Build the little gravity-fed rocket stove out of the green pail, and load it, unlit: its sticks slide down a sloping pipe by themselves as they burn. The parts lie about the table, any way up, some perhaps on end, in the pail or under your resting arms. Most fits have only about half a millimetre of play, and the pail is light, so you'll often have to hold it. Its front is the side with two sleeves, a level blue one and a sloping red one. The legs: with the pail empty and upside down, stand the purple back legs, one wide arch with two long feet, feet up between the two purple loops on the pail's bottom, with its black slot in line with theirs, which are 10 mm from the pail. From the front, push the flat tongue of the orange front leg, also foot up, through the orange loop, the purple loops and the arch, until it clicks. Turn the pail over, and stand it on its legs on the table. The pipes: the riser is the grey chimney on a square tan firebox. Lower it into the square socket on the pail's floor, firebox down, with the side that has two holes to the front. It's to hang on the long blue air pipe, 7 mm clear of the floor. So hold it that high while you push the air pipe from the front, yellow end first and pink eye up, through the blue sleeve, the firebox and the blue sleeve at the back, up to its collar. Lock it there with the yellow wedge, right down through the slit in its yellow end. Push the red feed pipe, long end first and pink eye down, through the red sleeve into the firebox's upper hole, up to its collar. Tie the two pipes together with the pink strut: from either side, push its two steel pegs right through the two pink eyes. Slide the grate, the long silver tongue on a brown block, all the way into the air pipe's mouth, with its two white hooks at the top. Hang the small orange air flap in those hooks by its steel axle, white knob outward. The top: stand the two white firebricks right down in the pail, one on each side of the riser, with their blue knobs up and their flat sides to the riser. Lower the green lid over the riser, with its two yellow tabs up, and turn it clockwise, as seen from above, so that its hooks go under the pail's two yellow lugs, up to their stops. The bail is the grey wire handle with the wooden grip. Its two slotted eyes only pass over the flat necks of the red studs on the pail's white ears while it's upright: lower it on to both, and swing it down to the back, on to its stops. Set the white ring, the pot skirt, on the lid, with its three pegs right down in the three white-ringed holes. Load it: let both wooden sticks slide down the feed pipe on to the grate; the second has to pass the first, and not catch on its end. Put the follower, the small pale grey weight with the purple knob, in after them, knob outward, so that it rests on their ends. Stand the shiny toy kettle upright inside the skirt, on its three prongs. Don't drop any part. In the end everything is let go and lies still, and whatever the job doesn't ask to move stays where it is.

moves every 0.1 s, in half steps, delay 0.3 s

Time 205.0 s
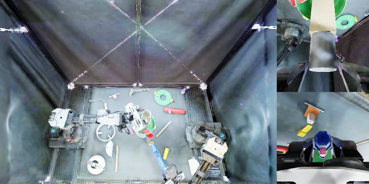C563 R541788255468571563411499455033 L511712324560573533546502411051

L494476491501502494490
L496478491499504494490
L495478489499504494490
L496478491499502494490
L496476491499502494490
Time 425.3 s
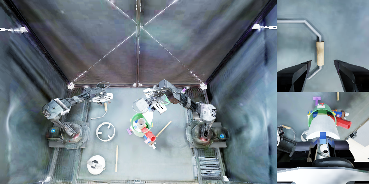C563 R513709328477596485555500416014 L434793374501600502402502479042

R495510503 L493514489495500503500
R495510503 L493514489495500503500
R495510503 L493514489
R495510503 L494510491
R497510503 L497504495
R497508503 L497504495
R497508503 L497504497
R497508503 L497504497
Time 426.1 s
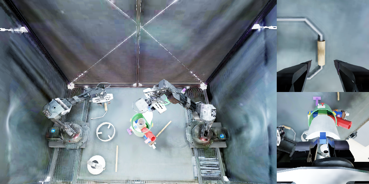C563 R513709329477596485555500416014 L433794373500600500402500479042

R497508503 L497504495
R497508503 L497504495
R497508503 L497504495
R497508503 L497504497
R497508503 L497504497
R497508503 L498502499
R497508503 L498502499
R497508503
R497508503
R497508503
R497508503
R497508503
R497508503
R497508503
R497508503
R497508503
R497508503
R497508503
R497508503
R497508503
R497508503
R497508503
R497508503
R497508503
R497508503
R497508503
R499528502501502496490
R501548504501504496490
R502548501
R504538499
R503552497
R503568497
R501562498
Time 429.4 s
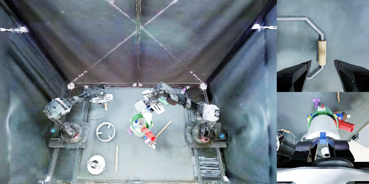C563 R513718329479597486553499415014 L433795373500600500402500479042

R501564498
R503570497
R501562498
R501556498
R501548498
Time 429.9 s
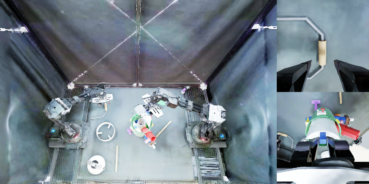C563 R513733330480597486553499415014 L433795373500600500402500479042

R501542498
R501534496
R501526496
R503518495
R503514497
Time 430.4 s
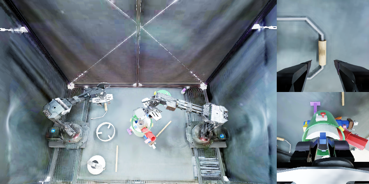C563 R513744330480597486553499415014 L433795373500600500402500479042

R501512498
R501514498
R501514496
R501512496
R501506496
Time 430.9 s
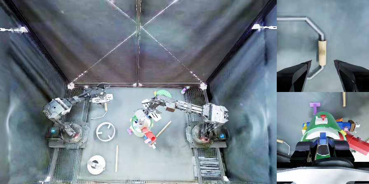C563 R513748330479597486553499415014 L433795373500600500402500479042

R501502496
R501498496
R503498495
R501496496
R501496498
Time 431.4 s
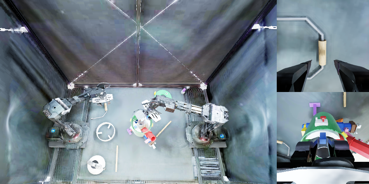C563 R513750330479597486553499415014 L433795373500600500402500479042

R501496498
R503496495
R503496495
R503496495
R501498496
R501498498
R501498498
R501498498
R501498498
hold
R501498498
R501498498
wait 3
R500512498
R500520498
R500524498
R498520499
R500516498
R498516499
R500518500
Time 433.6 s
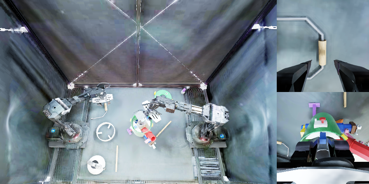C563 R513753329479597486553499415014 L433795373500600500402500479042

R498520500
R498516500
R498510500
R498506500
R498506500
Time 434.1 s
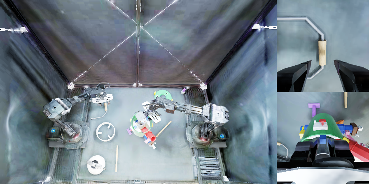C563 R513756329479597486553499415014 L433795373500600500402500479042

R498506500
R498506500
R500506500
R500506500
R500504500
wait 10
R498502500500500498514
R498502500500500498510
R498500500500500500508
R498498499
R498498499
hold
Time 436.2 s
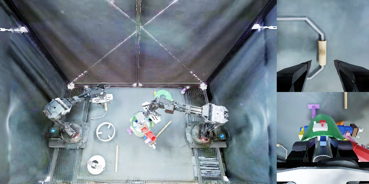C563 R513757329480597486553499415023 L433795373500600500402500479042

R500476500
R500456502
R509418510500504500500
R516394517500508500500
R544432545501526498500
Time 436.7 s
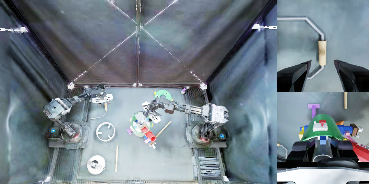C563 R514755329480597486554498416023 L433795373500600500402500479042

R571478571503542495500
R583522587504550493519
R587546588502550491519
R584562580502548491512
R583566578502546491500
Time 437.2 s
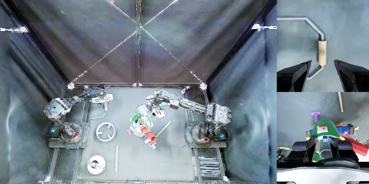C563 R523746339483598490536497407030 L433795373500600500402500479042

R580570575502544491500
R580572575502544491500
R578576575502542491500
R578576574502542491500
R577580572500542492500
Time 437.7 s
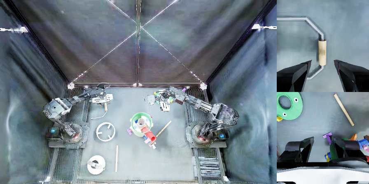C563 R541762356488599496503497400042 L433795373500600500402500479042

R577584572500540490500
R577584572500540490500
R579582571498538490500
R566566558498532492500
R550552543499526494500
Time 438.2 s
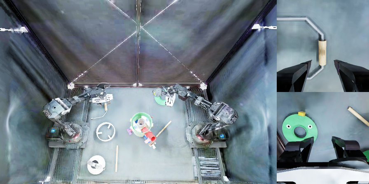C563 R557778372494600500473499404042 L433795373500600500402500479042

R536538528499518494500
R529530524499514496500
R525524519499512496500
R523520517500510498500
R515514509498506499500
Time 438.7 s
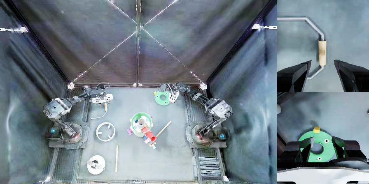C563 R567789381498600500457500410042 L433795373500600500402500479042

R511508503
R508506500
R504504501
R504504501
R504504501
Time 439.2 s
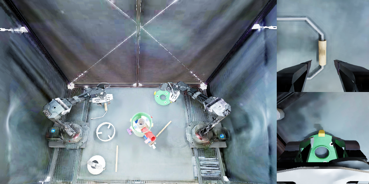C563 R569791383499600500454500411042 L433795373500600500402500479042

R504504501
R504502501
R504502501
R504502501
R504502501
R504502501
R504502501
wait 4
R500520500
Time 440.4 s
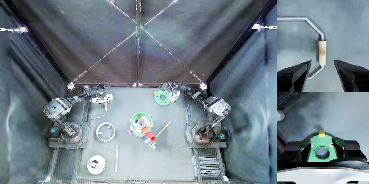C563 R570791384499600500453499412042 L433795373500600500402500479042

R500532500
R500538498
R500526498
R500522498
R501522498
R500522498
R501520498
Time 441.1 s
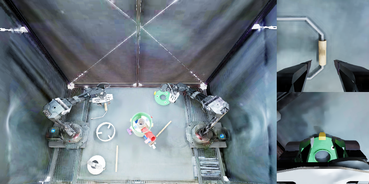C563 R570796384499600500453499412042 L433795373500600500402500479042

R500518498
R501520498
R501518498
R501512498
R500506498
